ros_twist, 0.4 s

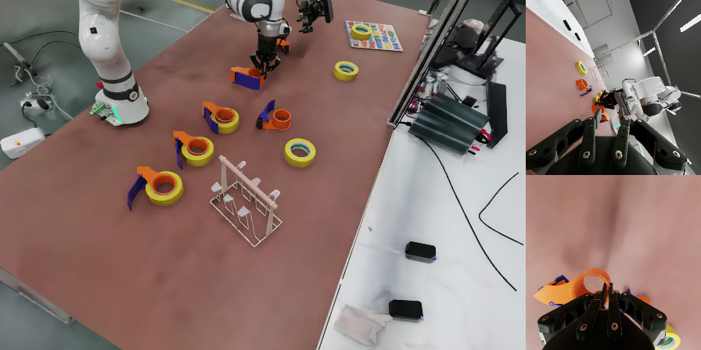R 407 -129 111, 3 -12 -99, 97 24 0, 8. L 447 140 227, 1 -100 -1, -40 -2 92, 42. Camera 851 -1134 873, -22 55 -80, 89 45 6

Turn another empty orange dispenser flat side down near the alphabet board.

right_twist: {linear: {x: 0.014, y: 0.114, z: 0.066}, angular: {x: 0.94, y: 0.32, z: -1.49}}
right_gripper: {position: 0.000}
left_twist: {linear: {x: 0.001, y: 0.000, z: -0.001}, angular: {x: 0.00, y: 0.00, z: -0.01}}
left_gripper: {position: 0.042}
